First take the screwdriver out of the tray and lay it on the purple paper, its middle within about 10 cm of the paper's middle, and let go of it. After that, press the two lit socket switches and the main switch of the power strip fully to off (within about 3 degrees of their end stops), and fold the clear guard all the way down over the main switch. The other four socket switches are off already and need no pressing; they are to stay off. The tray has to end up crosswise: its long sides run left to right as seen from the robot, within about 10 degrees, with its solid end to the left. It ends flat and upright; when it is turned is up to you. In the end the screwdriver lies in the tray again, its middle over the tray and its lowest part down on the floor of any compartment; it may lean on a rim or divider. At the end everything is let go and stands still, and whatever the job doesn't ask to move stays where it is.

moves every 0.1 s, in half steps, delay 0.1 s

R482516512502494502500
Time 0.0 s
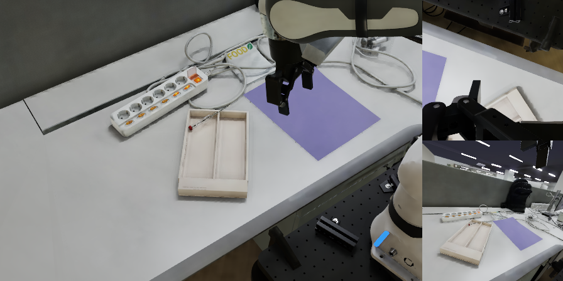C551 R545690425519597486440500420088e626603366

R464532525501486504500
R446548537503480506500
R437560544503474506500
R433564547503472506500
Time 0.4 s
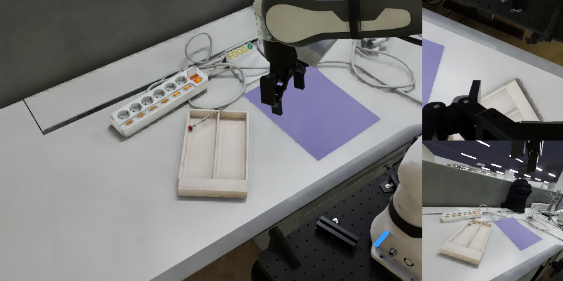C551 R540694429516598488444499417088e624602368

R431564547503472506500
R431562547503472505500
R429558547503470505500
R445536533502478502500
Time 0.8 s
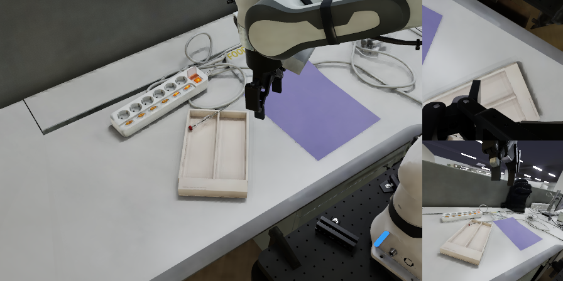C551 R531704436512599491455498411088e616600376

R441534534503478505500
R436536540503476506500
R429542547505472507500
R445532535503478505500
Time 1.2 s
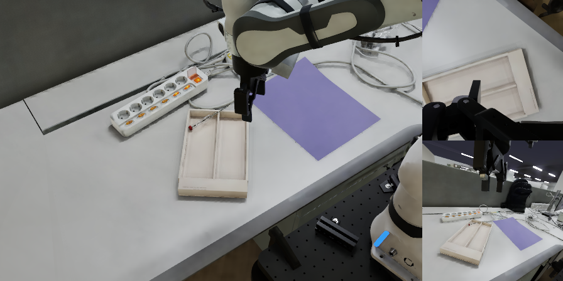C551 R524711441509599494464498407088e609599382

R441536536503478505500
R434540539503476505500
R425546546503474506500
R439536534501480504500
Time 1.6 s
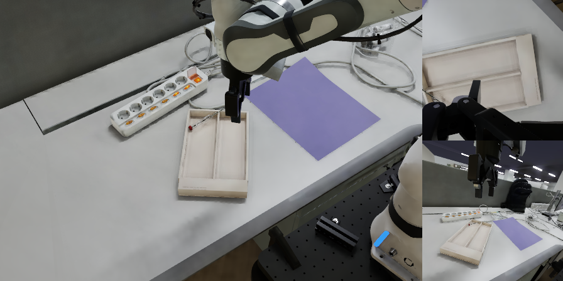C551 R517717446506600496474498403088e603599389

R441538534501480504500
R443534535503480505500
R444532537503480505500
R449528533503482505500
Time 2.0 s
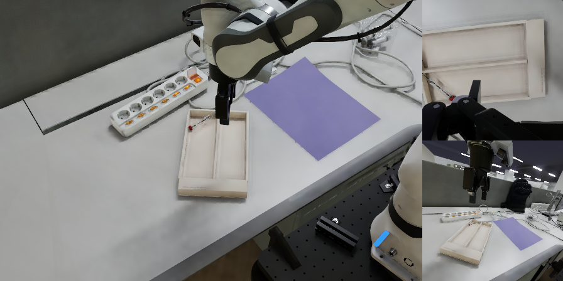C551 R510724450503600498483498401088e596600395

R454524528504484503500
R460518527502488502500
R464514523502490502500
R469510522502490502500
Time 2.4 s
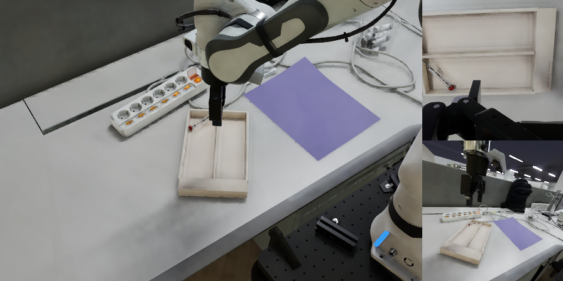C551 R505728453502600498489499401088e592601399

R473508521504490503500
R475508521504490503500
R475508521502492500500
R477508519502492500500
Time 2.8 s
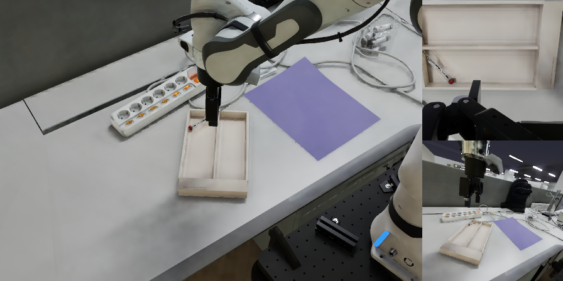C551 R503730455500600499492499400088e589602402

R479504517502494500500
R484502516
R486500514
R488498513
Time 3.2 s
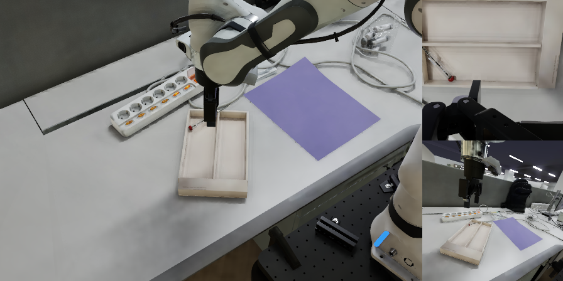C551 R501731455500600499494499400088e588603403

R488496513
R490498511
R493500507
R498502502
